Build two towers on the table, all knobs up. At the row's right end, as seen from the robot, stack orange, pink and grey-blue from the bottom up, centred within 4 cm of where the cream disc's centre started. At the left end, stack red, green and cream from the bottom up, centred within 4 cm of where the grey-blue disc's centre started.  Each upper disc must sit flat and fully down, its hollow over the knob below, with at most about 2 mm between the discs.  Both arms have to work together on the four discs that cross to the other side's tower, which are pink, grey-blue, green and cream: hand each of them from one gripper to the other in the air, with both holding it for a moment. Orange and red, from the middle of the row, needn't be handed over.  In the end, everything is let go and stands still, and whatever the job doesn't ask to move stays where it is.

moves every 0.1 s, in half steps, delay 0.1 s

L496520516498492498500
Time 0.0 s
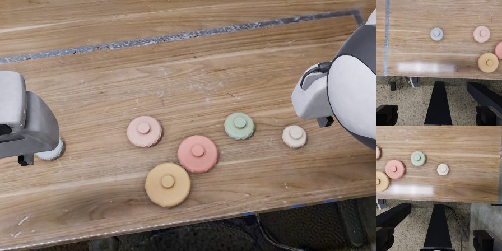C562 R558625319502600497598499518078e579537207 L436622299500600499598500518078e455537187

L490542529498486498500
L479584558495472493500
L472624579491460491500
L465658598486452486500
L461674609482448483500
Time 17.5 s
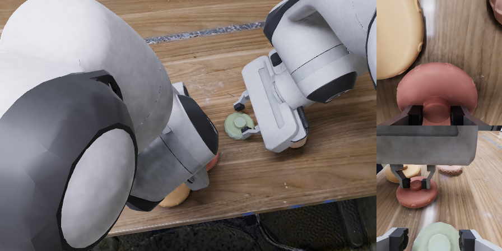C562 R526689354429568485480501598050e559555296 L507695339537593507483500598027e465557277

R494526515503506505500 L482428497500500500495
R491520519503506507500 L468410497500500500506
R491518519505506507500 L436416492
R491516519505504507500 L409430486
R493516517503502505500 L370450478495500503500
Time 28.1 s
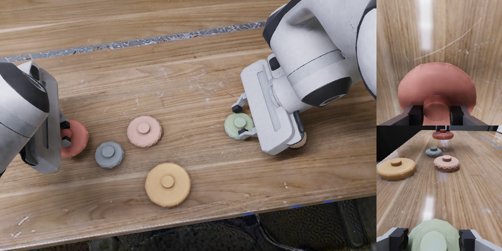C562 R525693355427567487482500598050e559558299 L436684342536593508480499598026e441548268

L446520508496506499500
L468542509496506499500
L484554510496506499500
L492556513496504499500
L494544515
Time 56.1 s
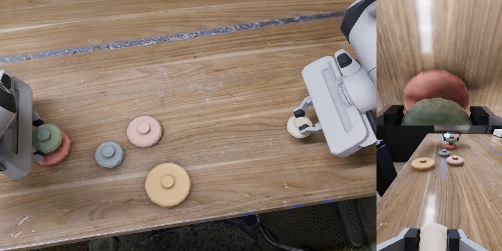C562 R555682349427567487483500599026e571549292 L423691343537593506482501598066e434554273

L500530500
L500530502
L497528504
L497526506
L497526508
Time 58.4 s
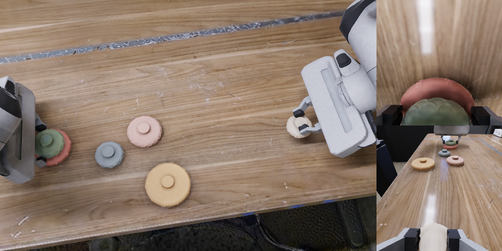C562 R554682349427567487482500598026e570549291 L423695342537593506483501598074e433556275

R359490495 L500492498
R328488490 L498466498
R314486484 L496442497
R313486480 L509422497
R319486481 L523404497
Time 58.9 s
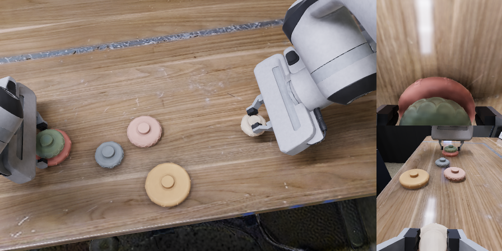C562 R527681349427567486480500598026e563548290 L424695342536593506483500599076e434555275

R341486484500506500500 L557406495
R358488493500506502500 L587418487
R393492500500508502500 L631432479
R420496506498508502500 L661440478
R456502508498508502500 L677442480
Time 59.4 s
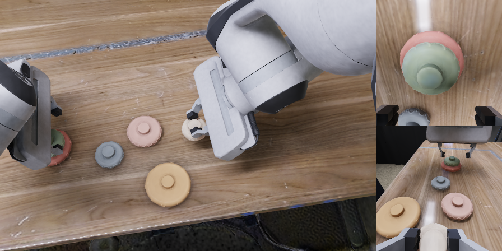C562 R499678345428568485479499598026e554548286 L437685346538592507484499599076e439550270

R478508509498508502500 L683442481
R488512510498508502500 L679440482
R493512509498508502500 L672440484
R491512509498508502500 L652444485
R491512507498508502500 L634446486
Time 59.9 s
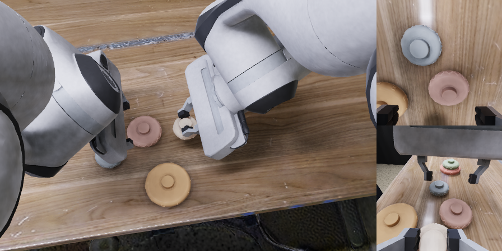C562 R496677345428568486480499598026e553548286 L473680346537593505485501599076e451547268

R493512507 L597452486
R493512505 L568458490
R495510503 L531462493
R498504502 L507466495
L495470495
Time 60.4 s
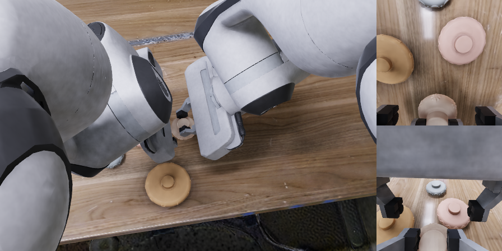C562 R495679346427567487483500599026e552549287 L491677345537593505484501599076e458546266

L493470495
R502496500 L493470495
R502496500 L493472493
R502496498 L491480491
R500496498 L492490487
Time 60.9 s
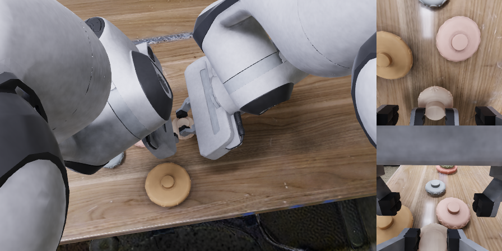C562 R495679346427567488483500599026e551549287 L491674346537593507482499598076e458545265

R500496498 L494498487
R500496498 L496504489
R500496498 L501504496
R500496498 L502504500
R500496498 L504502503
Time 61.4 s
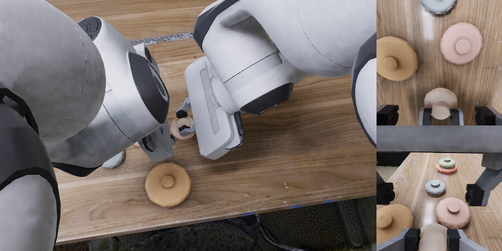C562 R495679346427567488483500599026e551549287 L490673344536593506482500598076e458544263

R500496498 L503502505
R500496498 L503502505
R500496498 L501502504
R500496498 L501502504
L501502504
R501500496 L501502504
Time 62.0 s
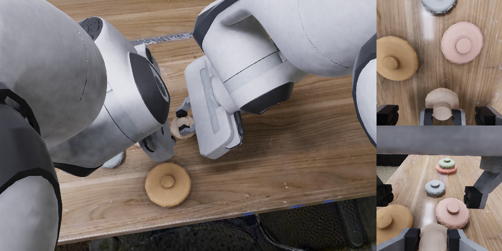C562 R495679346427567488483500599026e551549287 L490673344536593506483500598076e458544263

R503500496 L501502504
R503502496 L501502504
R503502496 L501502504
R503502496 L505518507
R503502496 L509536509
R501500496 L515552510
L520566513
L524564514
L526558514
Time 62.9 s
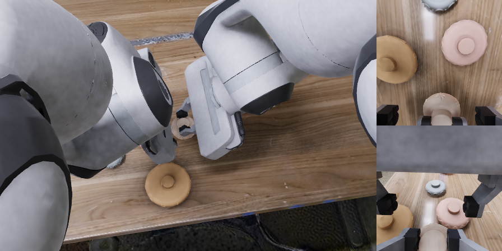C562 R495679346427567488483500599026e551549287 L491677344535593505483501598076e459546265

L520540513
L514526512
L511514510
L509510509
L507510507
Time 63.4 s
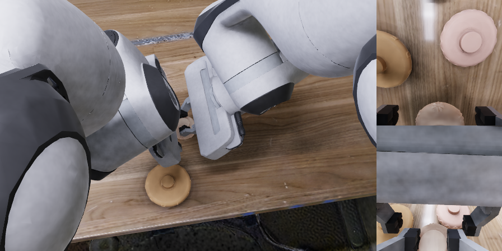C562 R495679346427567488483500599026e551549287 L493682345535594505483502599076e460549270

L507510505
L507510505
L504510503
L501506504
L497502504
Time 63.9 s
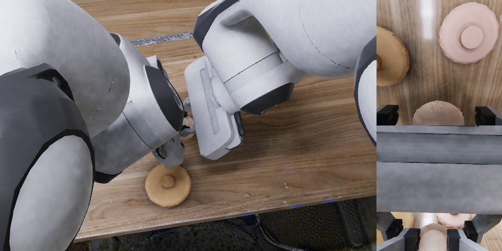C562 R495679346427567488483500599026e551549287 L494683345536593506483500598076e460550271

L497500504
L498498502
hold
L501498496
L501498496
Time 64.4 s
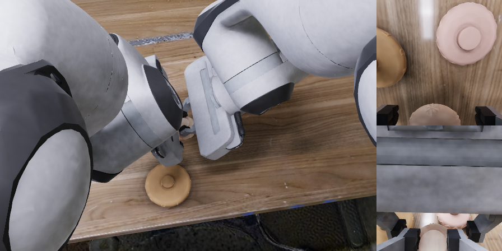C562 R495679346427567488483500599026e551549287 L494684346536593507482500598076e459551271

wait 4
L498498498498500500495
L498498498498500500495
L498498498498500500491
L498498498498500500491
L498498498500500500491
L498498498500500500491
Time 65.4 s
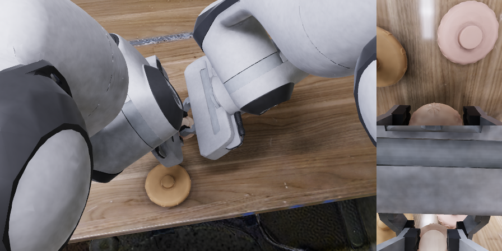C562 R495679346427567488483500599026e551549287 L494684346537593506483500598055e460551271

L498498500500500500491
L498498500500500500491
L498498500500500500495
L498498500500500500495
L498498500500500500495
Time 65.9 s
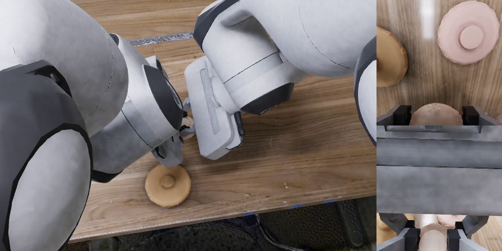C562 R495679346427567488483500599026e551549287 L494684346537593506483501598050e459551271

L498498500500500500506
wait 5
R502500500500500500514
R502500500500500500509
R502502500500500500506
hold
R516488502 L481498493
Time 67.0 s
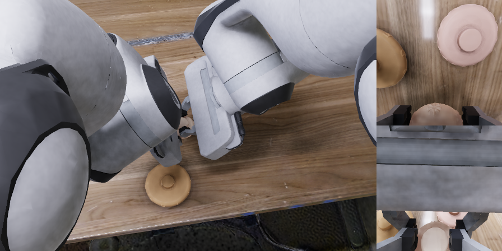C562 R495678346427567488483500599032e552549287 L494684346537593506482501598051e459550271

R530474504 L457498489
R536474489500500500513 L412496483
R538476473500498500513 L372494477
R523500439498498498507 L344492472
R507524412 L331488470
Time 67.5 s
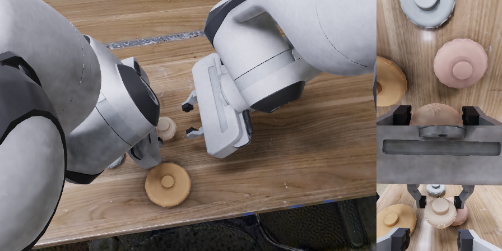C562 R498676346426566489485500599047e554547285 L484685346537593506483500599051e456550271

R493544396 L331488470
R484556388 L334488471
R483552409505498497500 L338490472
R486542431505498495500 L342492472
R491528464505500495500 L360494477
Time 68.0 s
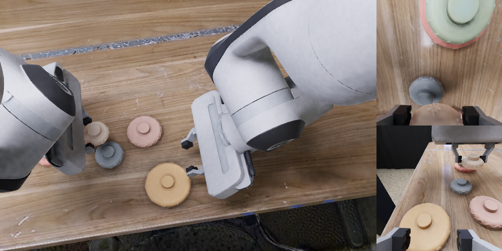C562 R498682327426565486483502599046e553546283 L447683341538592507481500598051e444547267

R496520489505500497500 L378494480
R498514502 L408504496
R497512504 L428512509
R497512504 L456524524
R497512504 L473538532497504504500
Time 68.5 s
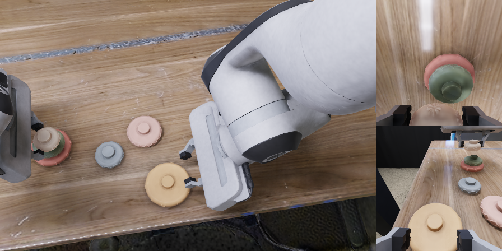C562 R497684323426566486483501598046e552546282 L426682338538592508481500598051e437546265

R497512504 L485540530497504504500
R498512502 L492540523495504503500
R498510502 L493536517495504503500
R499508504 L494530515495504503500
R499504506 L494526513497504504500
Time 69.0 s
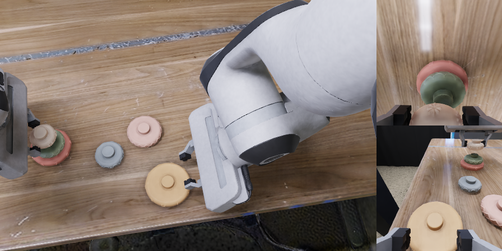C562 R497685323427567487483500598046e551546282 L424684340538592508480499598051e436548267

R499502508 L494524513497504504500
R497500508 L496522512
R497500506 L497518508
R497500504 L499510506
L499502504
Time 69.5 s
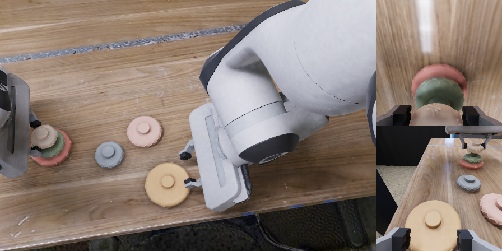C562 R497685324427567487483500598046e551546283 L423687341537593506483500599051e435550269

hold
L502494500
L502494498
L503494496
L505494497
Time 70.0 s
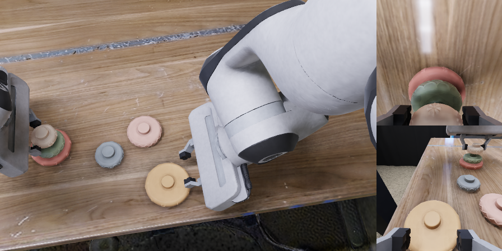C562 R497686324427567487483500598046e551546283 L423687342537593506482500598051e434551270

L505494497
L505494497
L503494496
L501494494
L501494494
L501494494
R479508493 L501498496
R460516486 L501504496
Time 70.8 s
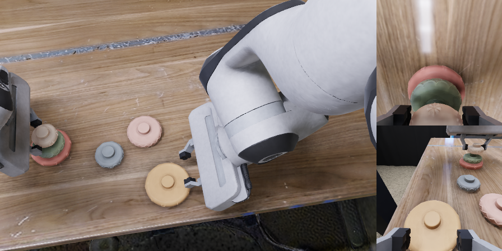C562 R497686324427567487483500599046e550547283 L423687342537593506482500598051e435551270

R442528481 L501510496
R434538480 L501516496
R451544487 L501520496
R470548496 L501524496
R488536502 L500522498
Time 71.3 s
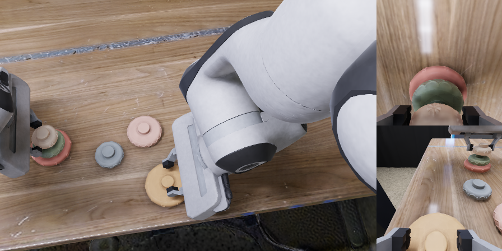C562 R488689320426566486483501598046e546550285 L423688342536593506482500598051e435551270

R497522508 L500522500
R499510508 L500520502
R499502508 L499520504
R499498506 L497518504
R501498504 L497518504
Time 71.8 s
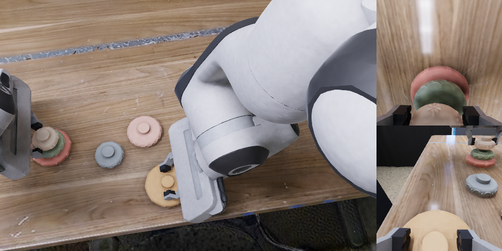C562 R487693320426566486482501598046e544553287 L423688341536593506482501598051e435551270

L497518504
L499516504
L499516504
L500516502
L500514502
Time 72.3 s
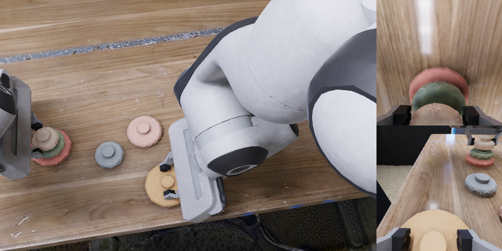C562 R487693321427567487482500598046e544553287 L423689341536593506482500598051e434551271

L500508502
L499500504
L499500506
L499500504
L499500506
L499500506
L499500506
L499500506
L499500504
L499500506
L499500506
R500500500500500500495 L500498502500500500528
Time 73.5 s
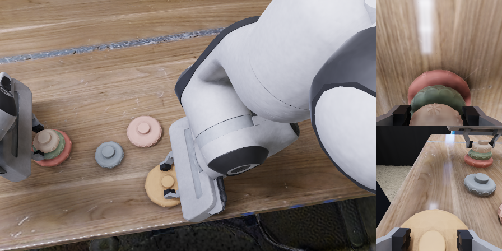C562 R487693321427567487483500599046e544553288 L423690341536593506482501598051e434552272

R500500500500500500495 L500494498500500500528
R500500500500500500491 L500494500500500500519
R500500500500500500491 L499488504
R500500500500500500495 L499460506
R500500500500500498491 L499436508
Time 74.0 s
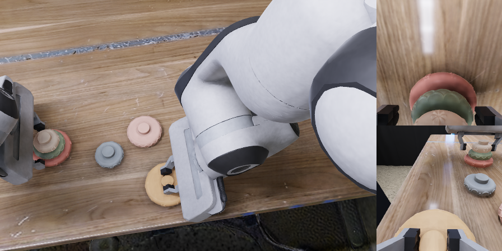C562 R487693321427567487483500599027e544552288 L424692340537593505482502598076e434553272

R500476500500500498491 L509418509502500500495
R500454500500500498491 L521402507502500500495
R516434504500500500495 L549412507500500500491
R531420507498500498495 L576430507500500502491
R567434514498498498495 L618454508497500504491
